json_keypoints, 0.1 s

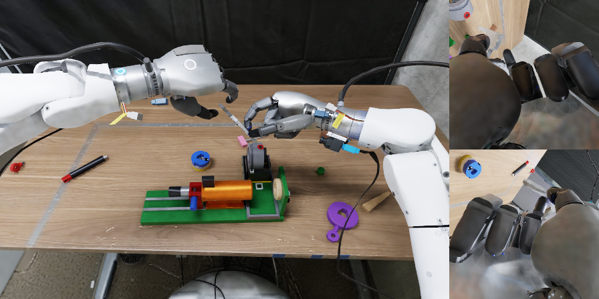R 446 -30 276, -40 83 -39, -92 -34 22, 4, tips -49 -158 222, -49 -168 221, -27 -140 130, -8 -146 122, 9 -152 116. L 492 27 302, 52 -23 -82, 48 -72 50, 25, tips -59 154 217, -59 189 218, -28 152 127, -8 158 118, 9 162 111. Camera 64 4 642, 67 3 -74, 2 -100 -2
{"right": {"points": [493.9, -130.0, 321.9, 457.2, -26.1, 272.9, 435.2, -34.1, 278.2], "thumb": [-49.2, -158.1, 222.2], "index": [-49.2, -168.4, 220.9], "middle": [-27.4, -139.9, 130.5], "ring": [-7.8, -146.3, 121.5], "little": [8.7, -151.8, 116.1]}, "left": {"points": [429.8, 54.3, 400.5, 503.1, 10.6, 313.3, 481.5, 43.2, 290.5], "thumb": [-58.5, 154.0, 217.5], "index": [-59.4, 189.4, 217.7], "middle": [-27.8, 151.9, 126.8], "ring": [-8.5, 157.5, 117.9], "little": [9.2, 162.2, 111.3]}}

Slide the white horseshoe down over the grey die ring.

{"right": {"points": [494.1, -130.0, 321.9, 455.6, -26.8, 273.4, 437.3, -33.5, 277.8], "thumb": [-49.6, -157.5, 222.6], "index": [-49.2, -168.5, 220.9]}, "left": {"points": [433.2, 51.4, 393.6, 506.1, 7.3, 306.2, 484.8, 39.2, 283.7], "thumb": [-59.0, 153.1, 217.7], "middle": [-27.9, 151.9, 126.7], "ring": [-8.5, 157.6, 117.8]}}
